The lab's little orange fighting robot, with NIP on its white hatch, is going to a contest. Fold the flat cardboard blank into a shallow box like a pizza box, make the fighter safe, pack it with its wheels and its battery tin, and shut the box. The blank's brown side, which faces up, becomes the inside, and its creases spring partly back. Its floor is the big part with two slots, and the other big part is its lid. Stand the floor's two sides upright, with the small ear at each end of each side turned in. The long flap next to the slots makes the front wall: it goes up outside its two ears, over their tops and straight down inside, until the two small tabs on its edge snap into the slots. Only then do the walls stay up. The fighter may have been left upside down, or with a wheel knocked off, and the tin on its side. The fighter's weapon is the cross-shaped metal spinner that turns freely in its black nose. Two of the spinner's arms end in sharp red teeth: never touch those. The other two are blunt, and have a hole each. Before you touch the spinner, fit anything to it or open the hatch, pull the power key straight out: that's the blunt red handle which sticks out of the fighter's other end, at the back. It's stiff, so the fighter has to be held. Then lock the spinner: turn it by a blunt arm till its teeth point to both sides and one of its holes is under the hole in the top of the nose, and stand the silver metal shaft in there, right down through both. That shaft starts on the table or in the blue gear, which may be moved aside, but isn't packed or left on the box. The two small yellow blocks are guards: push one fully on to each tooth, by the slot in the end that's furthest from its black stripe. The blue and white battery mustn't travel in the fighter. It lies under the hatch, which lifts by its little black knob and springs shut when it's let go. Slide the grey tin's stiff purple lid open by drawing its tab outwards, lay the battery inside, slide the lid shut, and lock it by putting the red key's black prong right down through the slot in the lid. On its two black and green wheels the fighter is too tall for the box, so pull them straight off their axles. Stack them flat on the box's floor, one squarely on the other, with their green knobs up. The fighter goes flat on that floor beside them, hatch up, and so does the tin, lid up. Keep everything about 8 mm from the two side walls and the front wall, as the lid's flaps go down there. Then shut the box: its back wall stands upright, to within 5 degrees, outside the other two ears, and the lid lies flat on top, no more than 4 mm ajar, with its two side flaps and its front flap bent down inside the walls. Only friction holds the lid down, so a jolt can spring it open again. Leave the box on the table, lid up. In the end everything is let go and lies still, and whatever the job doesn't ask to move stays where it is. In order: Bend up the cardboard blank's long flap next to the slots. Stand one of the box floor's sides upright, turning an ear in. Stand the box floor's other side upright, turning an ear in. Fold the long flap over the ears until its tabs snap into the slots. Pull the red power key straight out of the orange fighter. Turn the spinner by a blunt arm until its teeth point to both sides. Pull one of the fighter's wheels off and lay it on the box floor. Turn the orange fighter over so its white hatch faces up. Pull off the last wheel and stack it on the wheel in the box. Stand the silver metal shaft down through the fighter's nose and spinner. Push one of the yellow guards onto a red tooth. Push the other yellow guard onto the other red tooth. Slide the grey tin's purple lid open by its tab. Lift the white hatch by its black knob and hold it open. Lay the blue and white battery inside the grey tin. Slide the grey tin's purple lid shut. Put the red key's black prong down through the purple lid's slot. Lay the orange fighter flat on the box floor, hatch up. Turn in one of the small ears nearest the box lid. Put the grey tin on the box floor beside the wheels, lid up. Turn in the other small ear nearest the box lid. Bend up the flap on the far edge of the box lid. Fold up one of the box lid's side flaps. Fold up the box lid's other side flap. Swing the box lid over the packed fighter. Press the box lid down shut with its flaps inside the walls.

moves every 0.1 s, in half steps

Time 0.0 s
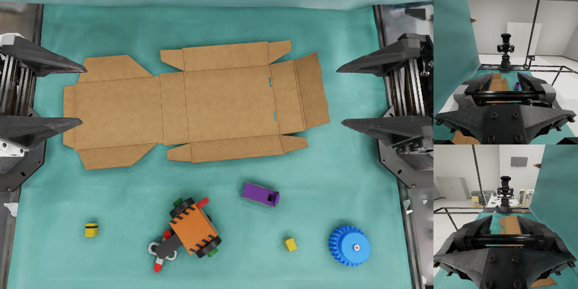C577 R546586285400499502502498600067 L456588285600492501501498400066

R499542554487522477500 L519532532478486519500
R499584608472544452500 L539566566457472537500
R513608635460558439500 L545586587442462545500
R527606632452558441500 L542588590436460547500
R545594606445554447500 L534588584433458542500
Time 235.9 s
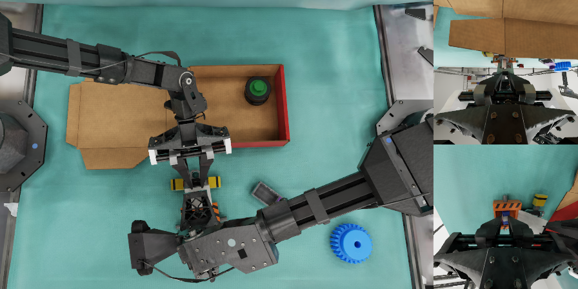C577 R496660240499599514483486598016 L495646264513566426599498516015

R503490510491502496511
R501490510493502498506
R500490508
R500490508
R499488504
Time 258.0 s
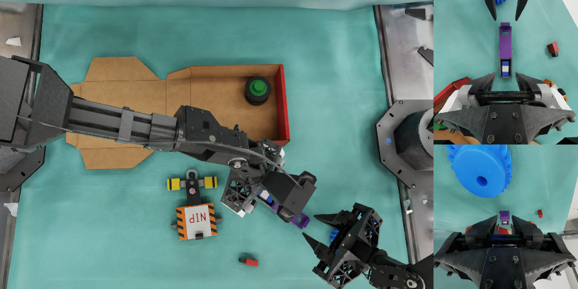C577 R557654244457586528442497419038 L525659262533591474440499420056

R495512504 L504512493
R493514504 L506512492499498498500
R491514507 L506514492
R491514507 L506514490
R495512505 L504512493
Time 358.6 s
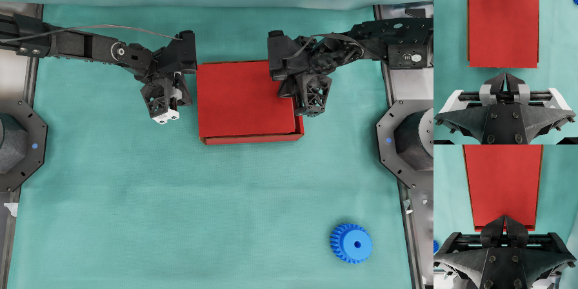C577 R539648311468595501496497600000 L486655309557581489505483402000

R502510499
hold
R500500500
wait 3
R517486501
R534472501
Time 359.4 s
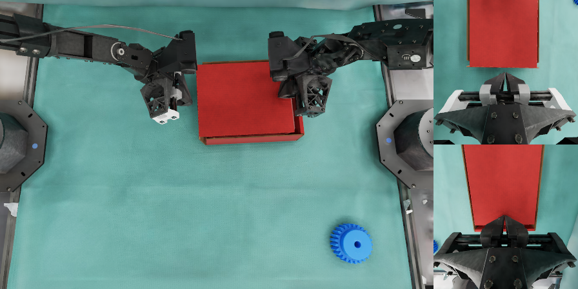C577 R539649311468595501496497600000 L486655309557581489505483402000

R555470503501500512500
R566476504500498523500
R566492506499502525500
R557504505498504521500
R534504501498506515500
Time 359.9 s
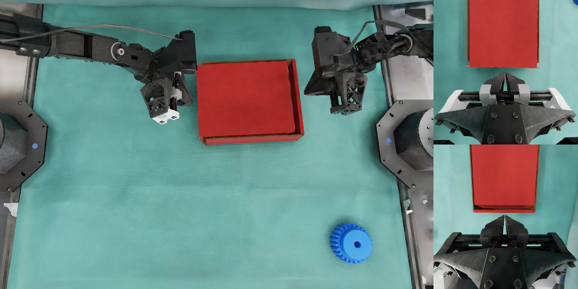C577 R554646312457590501495497600000 L486655309557581489505483402000

R510516499498504509500
R498526499
R496532499
R495528497
R497518497
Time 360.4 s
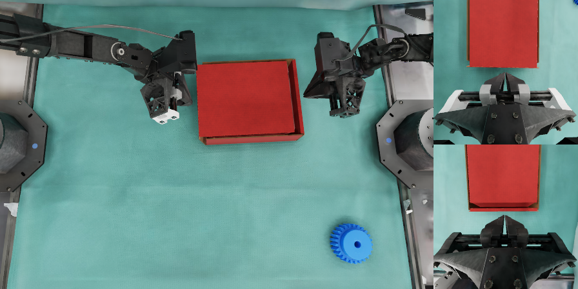C577 R555652312455589501496496600000 L486655309557581489505483402000

R493512498 L504498499500502500500
R491510496 L506500500
R488510495 L509498502
R484506494 L515498502500502500500
R479502493 L515500502
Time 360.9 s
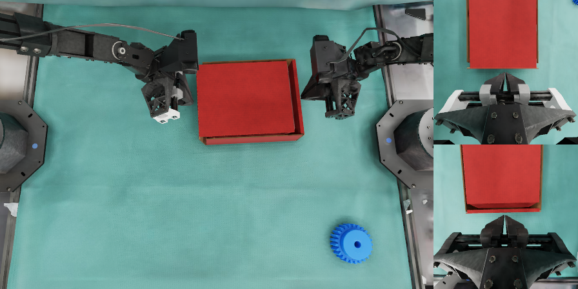C577 R554654312455589501497497600000 L487655309557581489504484401000

R480498495 L513502501
R481494499 L508502500
R485494500 L506504500
R487492499 L506504498
R489494499 L506504498
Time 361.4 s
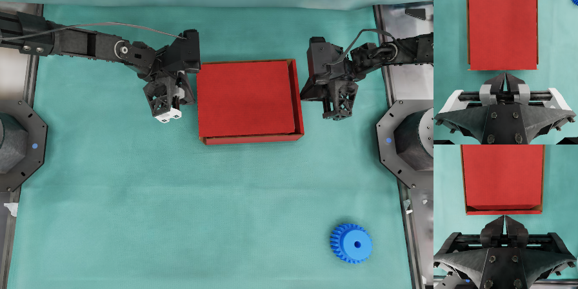C577 R553655312456590501497497600000 L488654309557581489504484401000

R489494499 L506502498
R491494498 L506502498
R494496500 L503502497
hold
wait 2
L506500500
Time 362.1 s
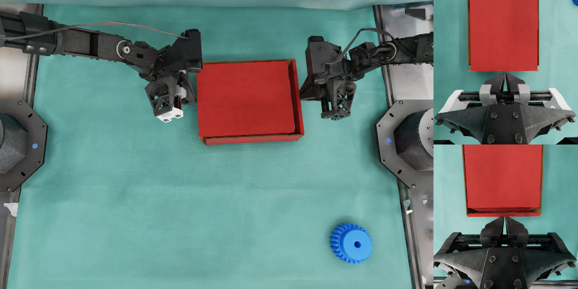C577 R552654311455589501496497600000 L488655310557581489504484401000

L513498501
L514498498
L514498498
L516498498
L514498498
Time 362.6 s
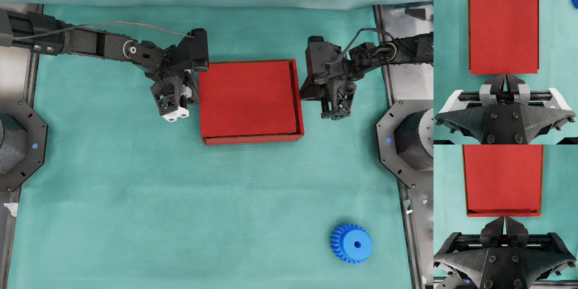C577 R552654311455589501496497600000 L491655310557582489505483402000

L514500498
L518496499
L520496498
L522494498
L523494500
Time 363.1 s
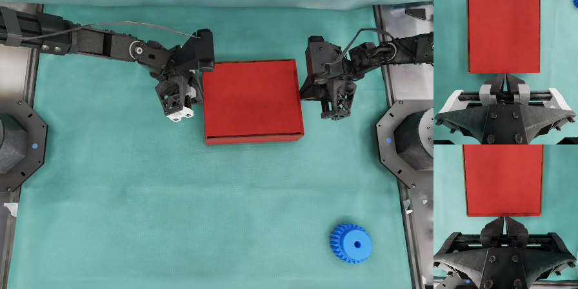C577 R552654311455589501496497600000 L493655310556582488505483402000

L524494497
L500500500500500500500
L500500500
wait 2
L489496499
L479494498
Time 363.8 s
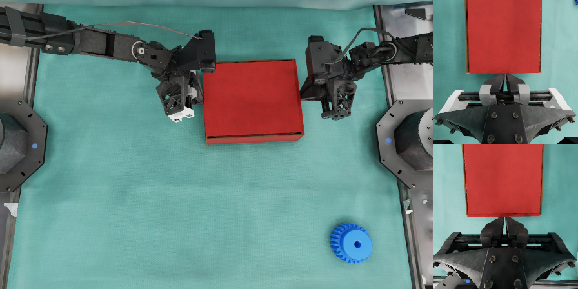C577 R552654311455589501496497600000 L493656310555583488505482402000

R510494499 L463478496500500500514
R521490500 L454460499500500500509
R530464502500502500514 L444434501500500500521
R536446502499504498513 L437418503500498500514
R538430502501502496523 L432410503502500499525
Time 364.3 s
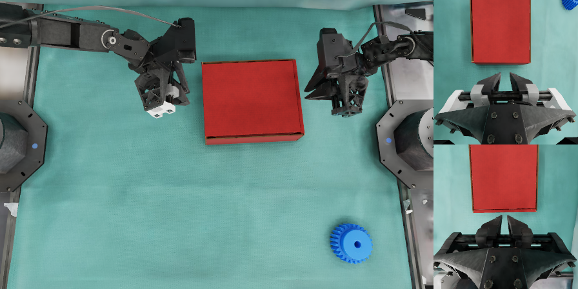C577 R554648311454589501497497600012 L485646309555582487504482402023

R535422505501498498515 L432410501502500501517
R525434507502500499522 L452446501501500502510
R519456509502502499515 L471480502
R512470507502502499508 L484502502
R508478508 L488506503
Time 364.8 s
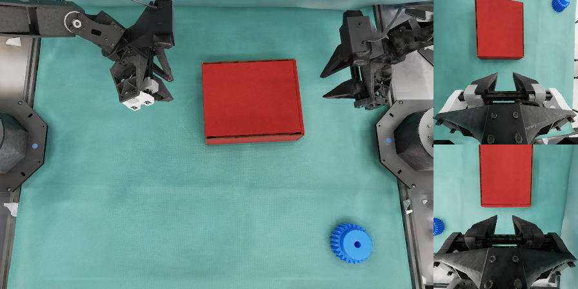C577 R559635311454589500495497600039 L478634308555582487503483402040

R508480508 L491506505
R508482508 L491504505
R506482507 L492502502
R506484507 L494502502
R504488507
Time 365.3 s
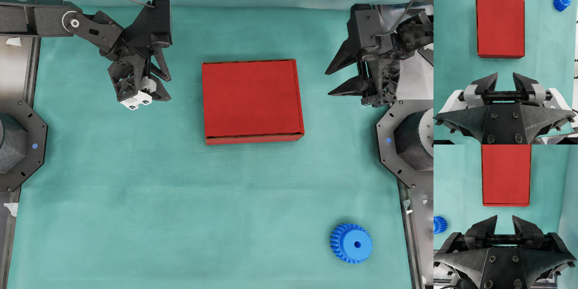C577 R560631310454589500495497600039 L477635309555583487504482402040

R505492509
R503496510
R503498510
R502498508
R500498508
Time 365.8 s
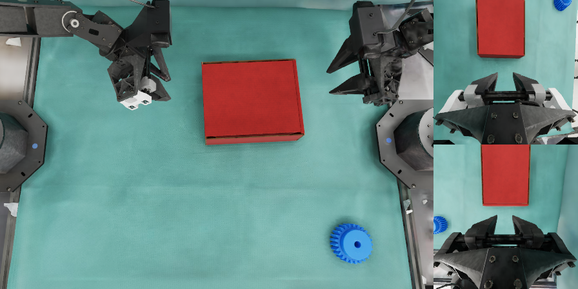C577 R561631311454589501495497600039 L476635309555583487504482402040

R500500506
hold
hold
hold
hold
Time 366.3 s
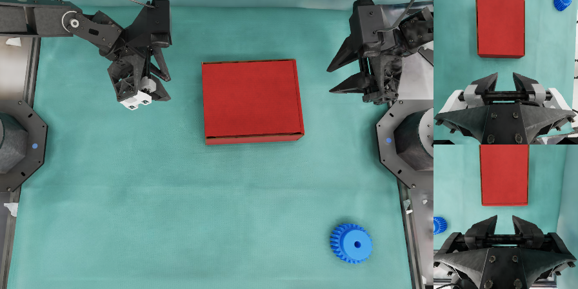C577 R561631312455589501496497600039 L476635309555583487504482402040

hold
hold
hold
hold
hold
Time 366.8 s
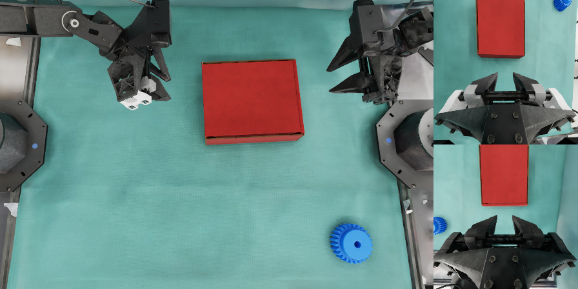C577 R561631312454589501496497600039 L476635309555583487504482402040

hold
hold
hold
hold
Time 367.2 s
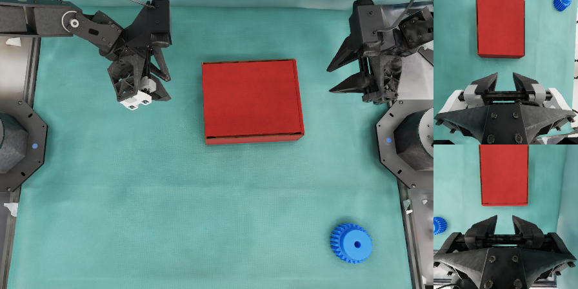C577 R561631312454589501496497600039 L476635309555583487504482402040

hold
hold
hold
hold
hold
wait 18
done
